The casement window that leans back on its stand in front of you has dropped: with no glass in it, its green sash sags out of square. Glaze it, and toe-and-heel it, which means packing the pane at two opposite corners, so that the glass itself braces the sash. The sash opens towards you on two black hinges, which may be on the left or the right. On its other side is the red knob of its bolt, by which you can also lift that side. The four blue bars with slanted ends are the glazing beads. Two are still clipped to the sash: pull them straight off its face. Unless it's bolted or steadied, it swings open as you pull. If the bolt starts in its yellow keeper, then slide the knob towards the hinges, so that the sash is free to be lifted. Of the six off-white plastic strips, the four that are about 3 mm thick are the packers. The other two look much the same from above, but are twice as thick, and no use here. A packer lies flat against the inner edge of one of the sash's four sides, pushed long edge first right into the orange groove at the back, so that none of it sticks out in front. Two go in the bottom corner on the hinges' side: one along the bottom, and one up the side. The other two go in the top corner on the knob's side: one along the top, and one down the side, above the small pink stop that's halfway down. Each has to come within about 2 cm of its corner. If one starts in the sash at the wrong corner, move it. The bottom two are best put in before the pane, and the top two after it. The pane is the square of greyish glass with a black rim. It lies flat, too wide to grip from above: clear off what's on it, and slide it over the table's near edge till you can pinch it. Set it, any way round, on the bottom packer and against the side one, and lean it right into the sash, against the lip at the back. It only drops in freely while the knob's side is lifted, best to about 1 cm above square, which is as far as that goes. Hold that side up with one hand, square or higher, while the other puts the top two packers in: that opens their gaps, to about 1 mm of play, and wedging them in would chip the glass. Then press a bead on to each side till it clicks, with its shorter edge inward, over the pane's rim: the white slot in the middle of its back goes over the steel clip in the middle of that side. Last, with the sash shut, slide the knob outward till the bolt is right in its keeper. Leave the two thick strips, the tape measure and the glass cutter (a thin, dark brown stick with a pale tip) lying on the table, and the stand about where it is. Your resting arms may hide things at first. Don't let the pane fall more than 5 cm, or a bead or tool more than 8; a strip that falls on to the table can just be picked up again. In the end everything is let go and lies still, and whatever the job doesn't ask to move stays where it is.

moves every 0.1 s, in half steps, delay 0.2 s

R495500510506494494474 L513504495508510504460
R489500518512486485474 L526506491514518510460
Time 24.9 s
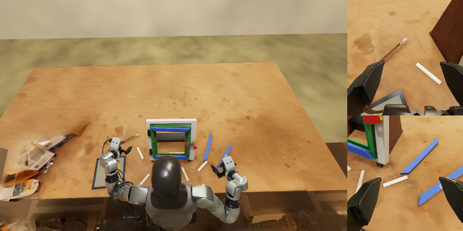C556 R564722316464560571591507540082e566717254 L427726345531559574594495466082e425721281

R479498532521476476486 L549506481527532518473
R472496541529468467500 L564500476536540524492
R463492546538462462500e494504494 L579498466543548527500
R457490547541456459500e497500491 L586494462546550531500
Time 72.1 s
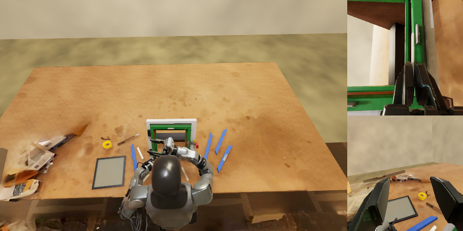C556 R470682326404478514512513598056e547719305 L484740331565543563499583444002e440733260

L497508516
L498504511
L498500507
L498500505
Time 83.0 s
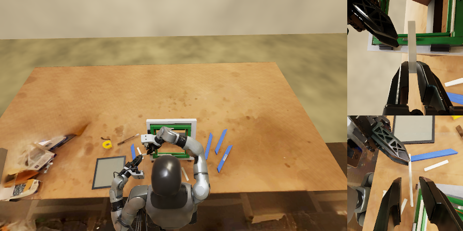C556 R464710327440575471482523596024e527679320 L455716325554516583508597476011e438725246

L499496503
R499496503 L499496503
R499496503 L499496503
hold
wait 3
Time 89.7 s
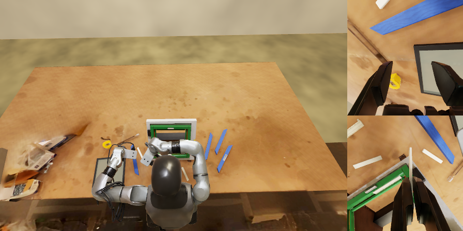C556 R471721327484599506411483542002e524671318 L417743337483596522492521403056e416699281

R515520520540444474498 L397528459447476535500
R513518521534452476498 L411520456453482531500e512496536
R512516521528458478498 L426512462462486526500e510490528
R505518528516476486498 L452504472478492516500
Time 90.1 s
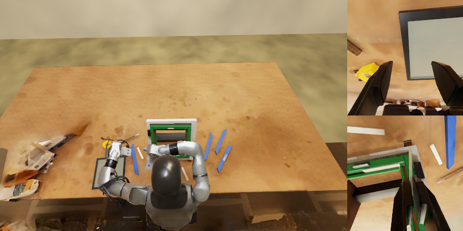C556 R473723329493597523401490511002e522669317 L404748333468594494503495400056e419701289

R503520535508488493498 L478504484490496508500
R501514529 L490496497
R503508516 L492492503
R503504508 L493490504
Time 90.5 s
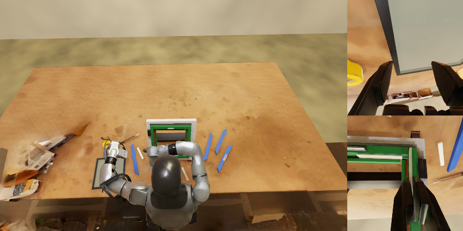C556 R474726333496595532400498495002e521669316 L397750329460590480508482402056e420700292

R502504506 L493490504
R502504506 L493490504
R502504506 L495492504
R504504505 L495492504
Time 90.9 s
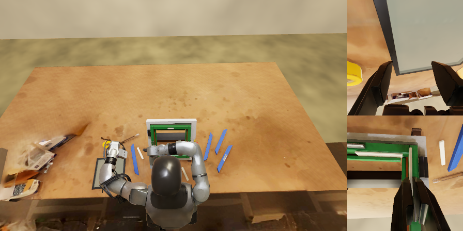C556 R474726334496595532400498494003e521670317 L397750329460589480509482402056e420700292

R504504505 L496492506
R502504506 L496492506
R504504505 L495492504
R504504505 L495492504
R504504505 L495494504
R504504505 L495494504
R502504506 L495494504
R502504506 L497494503
R502504506 L498494505
R504504505 L495494504
R504504505 L495492504
R503506509 L496492506
R505508513 L498494505
R503508516503502501498 L497494503
R503508516 L497494503
R504510518 L495494504
R502510518 L495494504
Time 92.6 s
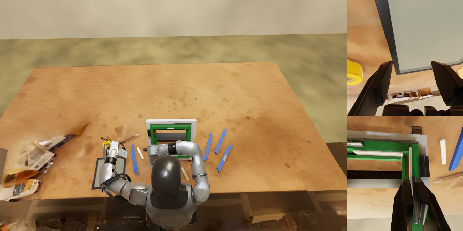C556 R474727335496594533400498494003e521671317 L397749329460590480508482402056e420700292

R502510518 L495494504
R502510518 L498494505
R503510520 L497494503
R503512520 L497494503
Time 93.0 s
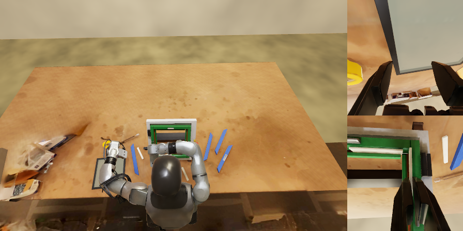C556 R474728338495594533400497494003e521672317 L397749329460590480509482402056e420700292

R503508516 L495494504
R503506509 L495492504
R503504508 L495492504
R503504508 L495494504
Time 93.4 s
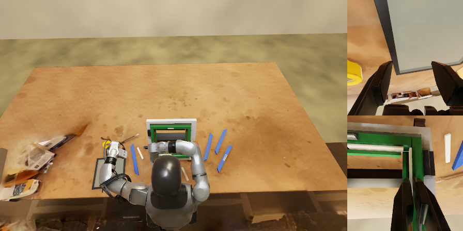C556 R474729339496594532400498494003e521673317 L397750329460589480509482402056e420700292

R503504508 L495492504
R503504508 L495492504
R503504508 L495494504
R503504508 L495492504
R503504508 L495492504
R503504508 L495494504
R503504508 L495492504
R503504508 L495492504
R503504508 L495494504
R503500501503500501498 L495492504
R502496495505500502498 L495492504
R501494489 L495492504
R500492483503498503498 L495494504
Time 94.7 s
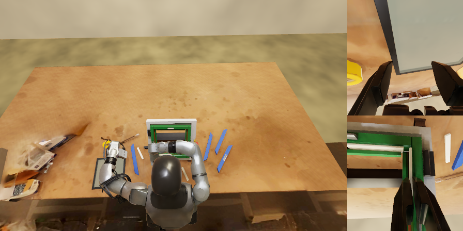C556 R474729339495594533400497493003e521672317 L397750329460589480509482402056e420700292

R499492492 L495494504
R497496499 L498494505
R496500508 L498494505
R498502511 L497494503
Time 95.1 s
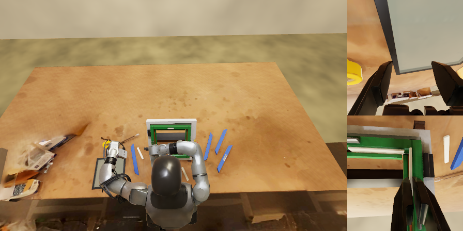C556 R474729338494593535400496493003e522672317 L397749329460589480509482402056e420700292

R500506513 L497496503
R501508515 L497496503
R499504509 L497496503
R501504508 L497496503
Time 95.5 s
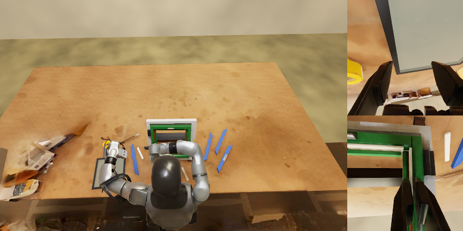C556 R474729339494594535400496492003e522672318 L397749329460589480509482402056e420700292

R501502508 L497496503
R501502508 L499496503
R501502508 L499496503
R501502508 L497496503
R501502508 L496496501
R501502508 L497496503
R501502508 L499496503
R501502508 L497496503
R501502508 L499496503
R501502508 L496496501
R501502508 L499498503
R501502508503504501514 L496498501501500502526
R501502508503504501512 L496496501501500502526
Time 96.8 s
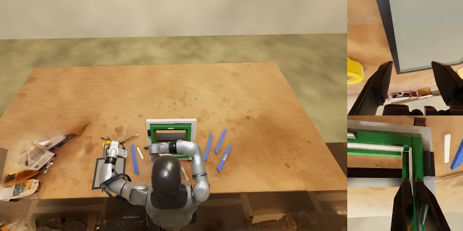C556 R474729339494594535400497491003e521672318 L397749329460590480509482402056e420700292

R499502509501504502509 L497498503501500502514
R497502510 L499498503
R497502510 L499498503
R501500510
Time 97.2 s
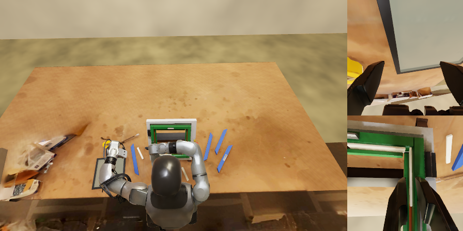C556 R474730339495594535400498491012e521673318 L397749329460590481509483402081e420700292

R501500510
R503500509
R504498501
R505496490
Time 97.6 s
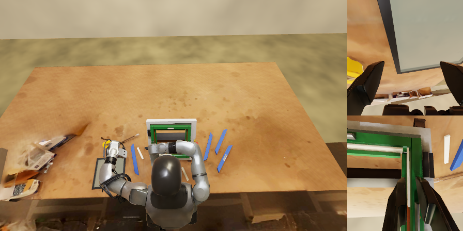C556 R473730339494594534400497491013e521673318 L397749329460589481508483402081e420700292

R511510483 L497512499
R514522478 L497524497500498500500
R514528487 L496534495
R511528496 L494536494500496500500e502502506
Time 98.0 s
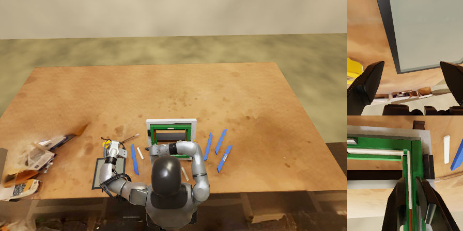C556 R474731337494593535400496493013e522673318 L397750329460589480509482402081e420700292

R506520506 L494526483e497490497
R505514513 L499516471497496499500
R501508510 L500508462
R500504506 L507506464495498498500
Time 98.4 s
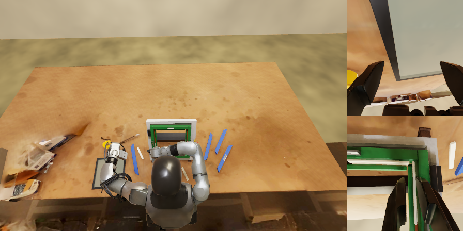C556 R476735337494593535400496494013e523675318 L395755327458589480511483402081e420701292

R499492484 L508504461
R498480465 L510504461
R501462449493498504500 L511504458
R503448446484498508500 L512504460
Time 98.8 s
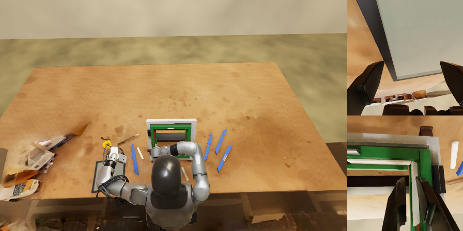C556 R476735337494593536400496493013e523674318 L395755321458588478512482402081e418698288

R509428452466494518500 L512504460
R514412459452488527500 L512504460
R523406467449482536500 L512504460
R526410470451478542500 L512504460
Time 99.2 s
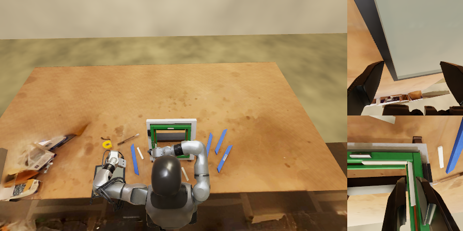C556 R478725331487596525401488494013e530671318 L396755314458588478512482402081e416694283

R535418478459474546500 L512504460
R541422484464472550500 L511504458
R551434489475474557500 L509506457
R557440493483476563500 L508506455
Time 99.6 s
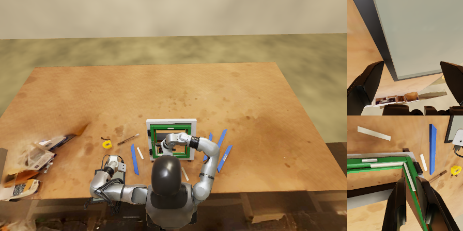C556 R486710329460591494409459493013e548673315 L397755308459589479511482402081e416688280

R568452496492482568500 L507506453
R575456496497488573500 L507504451
R582464493502500573500 L505502473
R582470491505508570500 L504502494497500499500
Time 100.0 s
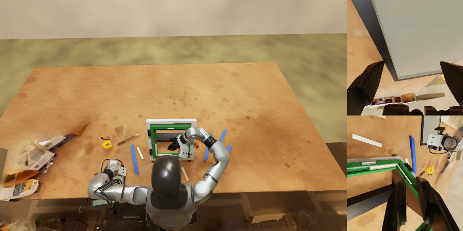C556 R497705330433572483428431494014e559681310 L398755302459589480511483402081e417684279

R575474489507518559500 L503500509
R568472489507524551500 L501498516502502499500
R560470490505528540500 L500476513
R554466490505528534500e529530431 L497456503
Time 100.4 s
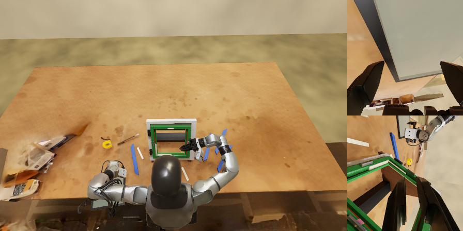C556 R514705329408538494461408505014e571691297 L399755302460589480511482402081e417681278

R549466489503530528500e525522430 L496448506502498506500
R546460493501532527500 L494454513507498508500
R543456496500534523500 L476474536520494523500
R541460497499532522500 L459488554532490538500
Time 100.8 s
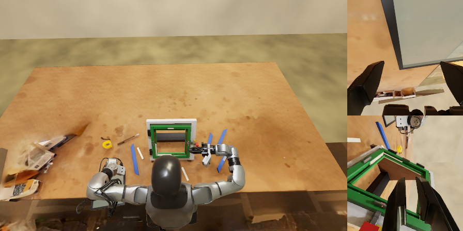C556 R524703327404523514480403515014e577695284 L398747305456588483510486402081e418680278

R537462498498532518500 L453494567547488545500
R535460498497532516500 L445480567556486553500
R533458497495530516500 L443470555562488553500
R533454497495528516500 L444468547562492553500
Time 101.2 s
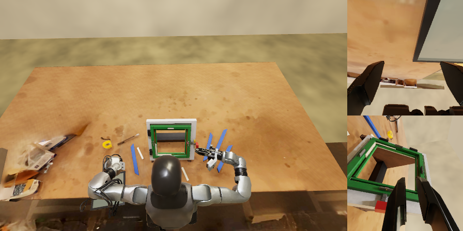C556 R532702327407516532491403524014e579694273 L393747313442581496517507402081e417685279

R528458497494526515500 L447462524561498549500
R527462497494524513500 L456462513559502548500
R514468497499514509500 L465456495555506543500
R503476497502504506500 L476458491552508535500
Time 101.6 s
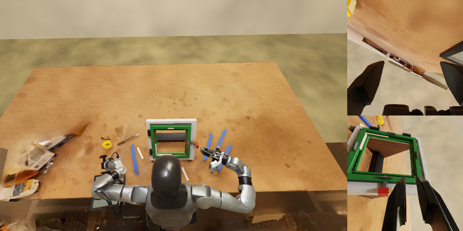C556 R539698327414513549503405531014e579691264 L385743319421558520512547412081e416695279

R497484497 L484458478546510529500
R497490497 L493460473542512524500
R497492497 L500460458537516521500
R497492497 L507458451537518521500
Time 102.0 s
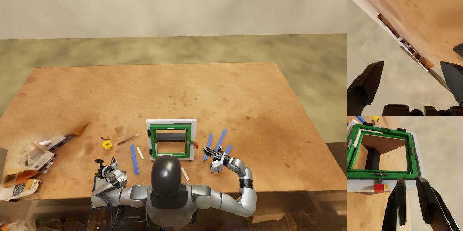C556 R540696327416512553506405531014e578690261 L381740314413534535498569427081e416701270

R496494495 L517456437536520517500
R496494495 L524458422533522516500
R497494497 L539462404529522511500
R497494497 L552466398527524510500
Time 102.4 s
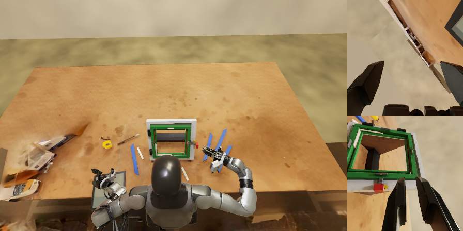C556 R540696327416512553506405531014e578690261 L382736297413518547485581443081e424703248

R497494497 L568476396525522504500
R497494497 L577488398525522498500
R497494497 L585512401526518489500
R497494497 L592532399526516483500
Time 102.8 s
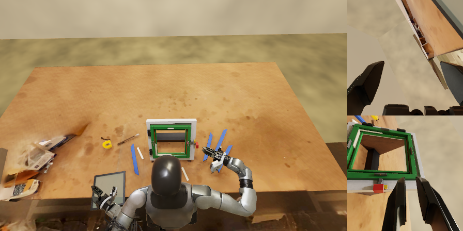C556 R540695327416511553506405530014e578690261 L390733278417508555478587455081e438697230

R499494496 L599564411530514475500
R498494494 L602582423532514470500
R497494497 L595592451534512469500
R497496497 L586590468532510470500
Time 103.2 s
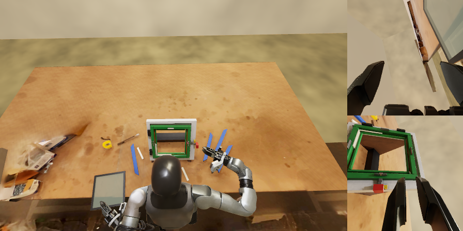C556 R540695327416511553507405531014e578690261 L406740263424502565481595475081e451695224

R497496497 L573574484524508473500
R497496497 L563562487519508476500
R497496497 L539534485509504484500e525524506
R497496497 L521516482501502491500e523504499
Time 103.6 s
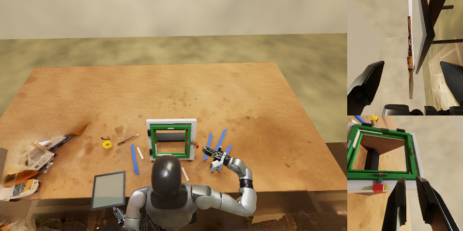C556 R540695327416511553507405531014e578690261 L419755262429498571495600498081e454708226

R497496497 L508500480
R497496497 L505500484495500498500
R497496497 L506500485495498498500
R497496497 L505500484495498498500
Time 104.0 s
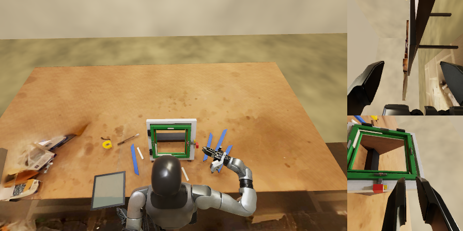C556 R540695327416511553507405531014e578690261 L422758262431498572500600503081e456712227

R497496497 L505500484495498498500
R497496497 L505498484495498498500
L505498484495498498500
L506498485495498498500
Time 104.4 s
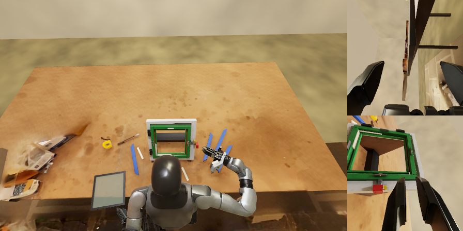C556 R540695327416511553507405531014e578690261 L422758262431498572500600502081e456711227

L506500485
L505500484495498498500
L505500484495498498500
L505500484495498498500
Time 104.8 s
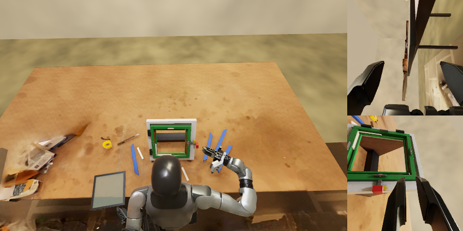C556 R540695327416510553507405531014e578690261 L422758262431498572500600502081e456711227

R485516499502498499493 L505500484495498498500
R470532500502498499493 L505498484
R446562502501498496500 L505498484
R427578504500498494500 L505500484
R405590505499498490500 L506500485
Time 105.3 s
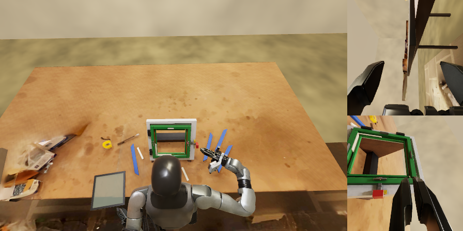C556 R536697326415509552508404529004e578693261 L422758262431498572500600502081e456711227

R391598508498500488500 L506500485
R386590507495502485500 L506500485
R388582507493504486500 L506500485
R394570505488506483500 L506500485
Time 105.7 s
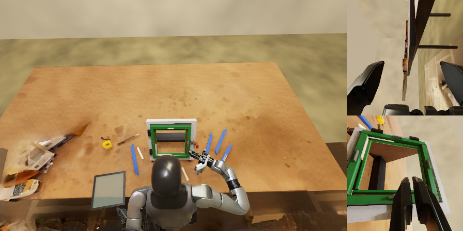C556 R517712328415512551503404527004e575705265 L422758262431498572500600502081e456711227

R398562505487506481500 L504500488
R401552506482508479500 L504500492
R402548510479510476500 L503500497
R409544518476512474500 L503500497
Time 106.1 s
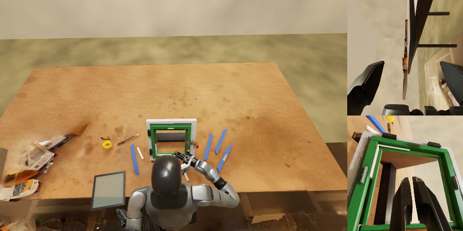C556 R501720330418522553496406533004e570716272 L422758260431500572500600500081e457711227

R417546524476514472500e395556576 L503500497
R439542527481512477500e413534555 L501500496
R458536527489510480500
R474528530498504488500 L501500496
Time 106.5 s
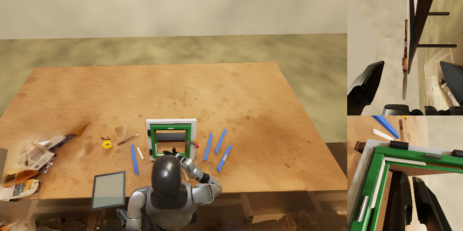C556 R485727334425539553487412546004e556727286 L423758260431500572500600500081e457710227

R476518529
R483508518 L501500497
R484496503
R489488498
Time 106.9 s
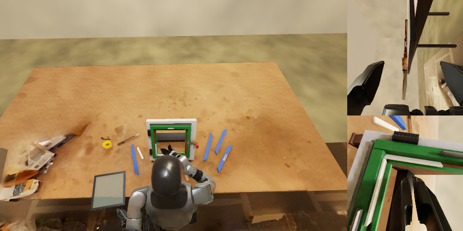C556 R482733340431547555482416550004e549729291 L423758260431500572500600500081e457710227

R488486496
R489486498
R489486498
R489486498
R489486498
R489486498
R488484496505498502500
R490486495
R490486497
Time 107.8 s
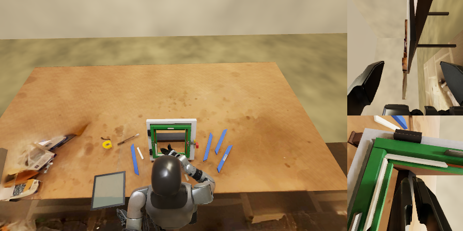C556 R481734341431548554482416551004e549729291 L423758260431500572501600500081e457710227

R490486495505496502500
R490486495505496502500
R490484497507498502500
R490486497507498502500
R490486497506498500500
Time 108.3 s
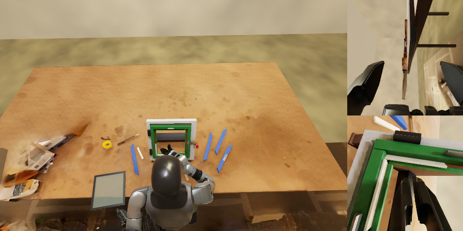C556 R481734341431548554482416551004e548729291 L423758260431500572501600500081e457710227

R488486496504496501500
R490486495505496502500
R490486495505496502500
R488486496507498502500
R490486497507498502500
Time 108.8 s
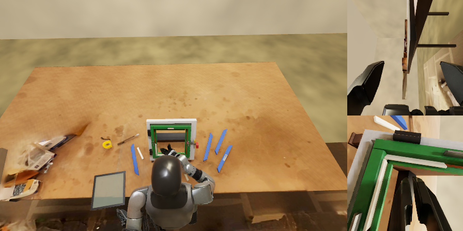C556 R481734341431548554482416551004e548729291 L423758260431500572501600500081e457710227

R490488497507498502500
R490488495505496502500
R487488494505496502500
R489488493504496501500
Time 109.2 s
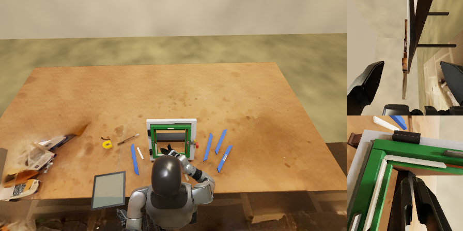C556 R481734341431547554483416551004e548729291 L423758260431500572501600500081e457710227

R490488495506498500500
R490488495504498501500
R490488495505496502500
R490486495507496502500
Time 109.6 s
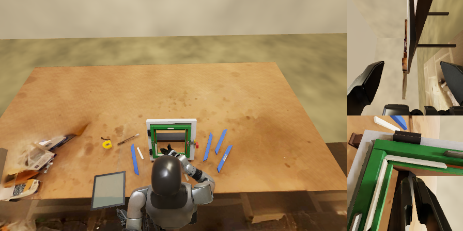C556 R481734341431548554482416552004e548729291 L423758260431500572501600500081e457710227

R488486496507496502500
R490486497507498502500
R490486497505498502500
R490488495505498502500
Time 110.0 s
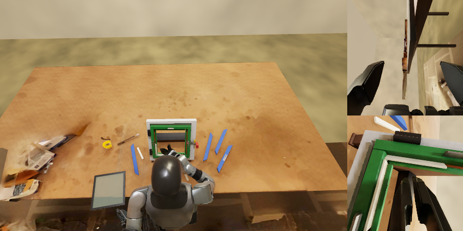C556 R481734341431548554482416551004e548729291 L423758260431500572501600500081e457710227

R490488495
R490488497505498502500
R490486497505496502500
R490486495504496501500
R488486496506496500500
R490486497507498502500
R490486497507498502500
R490486495505498502500
R488488496505496502500
R490488495505496502500
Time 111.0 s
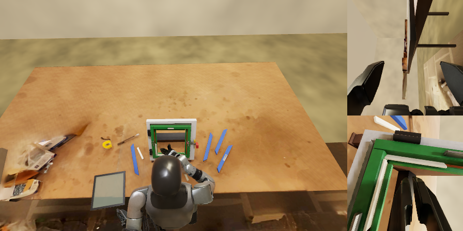C556 R481734341431548554482416551004e548729291 L423758260431500572501600500081e457710227

R488488496505496502500
R490486497506498500500
R490488497506498500500
R490488497504498501500
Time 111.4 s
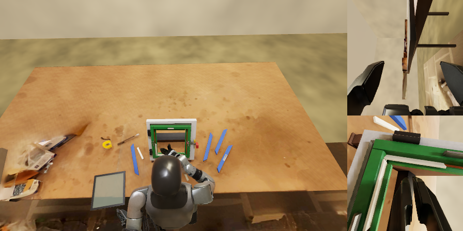C556 R481734341431548554482416551004e548729291 L423758260431500572501600500081e457710227

R488486496505496502500
R490486495505496502500
R482486498507496502500
R477484500507498502500
R473484501505498502500
R475486500505498502500
